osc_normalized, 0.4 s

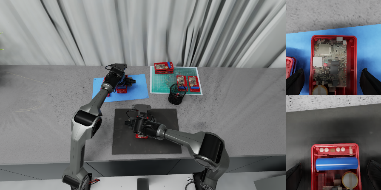R 267 1 20, 48 -4 -87, -6 -100 1, 84. L 523 124 37, 54 0 -84, -1 -100 0, 75. Camera -95 18 821, 56 -2 -83, -1 -100 2

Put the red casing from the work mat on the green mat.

[0.009, 0.003, 0.075, 0.011, -0.022, 0.011, 0.04, -0.003, 0.000, -0.006, 0.000, 0.000, 0.000, -0.48]
